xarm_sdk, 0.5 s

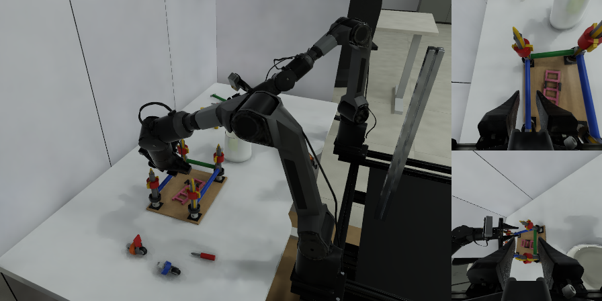R 352 23 165, 68 58 -45, 9 -67 -74, 41. L 423 204 80, 20 -49 -85, -98 -5 -20, 31. Camera -31 842 643, 34 -77 -55, -91 -41 0
right.set_servo_cartesian([352.0, 23.2, 164.8, -121.5, -30.4, -32.0])
right.set_gripper_position(352)
left.set_servo_cartesian([423.0, 203.6, 79.9, -166.5, -29.1, -93.9])
left.set_gripper_position(265)

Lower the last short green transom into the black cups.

right.set_servo_cartesian([407.8, -21.2, 161.7, -131.6, -33.2, -27.4])
right.set_gripper_position(275)
left.set_servo_cartesian([420.9, 213.3, 107.9, -166.5, -28.7, -93.9])
left.set_gripper_position(277)
